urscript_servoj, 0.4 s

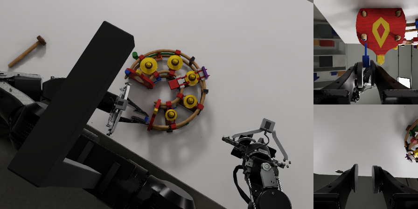R joints 12 78 -34 121 77 -24 -41, 277 -268 201, 57 6 -82, -12 99 -1, 26. L joints -13 -50 65 103 -20 -22 -10, 176 25 122, 22 -91 -34, 97 23 1, 13. Camera 38 -107 1193, 18 11 -98, 53 -85 0
servoj([0.2099, 1.3678, -0.5950, 2.1066, 1.3369, -0.4225, -0.7205]) # right
rq_move(176) # right
servoj([-0.2201, -0.8750, 1.1333, 1.8000, -0.3421, -0.3844, -0.1779]) # left
rq_move(215) # left

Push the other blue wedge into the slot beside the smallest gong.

servoj([-0.2057, -0.8770, 1.1329, 1.8075, -0.3328, -0.3703, -0.1645]) # left
rq_move(255) # left
